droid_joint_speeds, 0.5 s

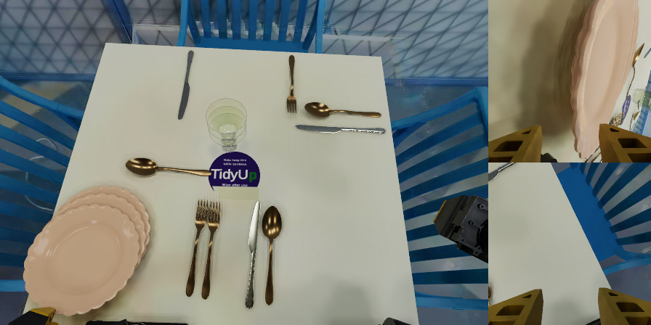R joints -17 56 70 -78 0 10, 190 -289 252, 40 -13 -91, -45 -89 -7, 35. L joints 116 98 43 -71 37 51, 36 382 61, 75 -18 -64, 62 -14 77, 35. Camera 93 25 698, 38 1 -92, 2 -100 0

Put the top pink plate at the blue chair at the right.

[0.00, 0.00, 0.00, 0.00, 0.00, 0.00, 0.63, -0.06, -0.02, -0.07, 0.05, 0.03, -0.03, 0.85]
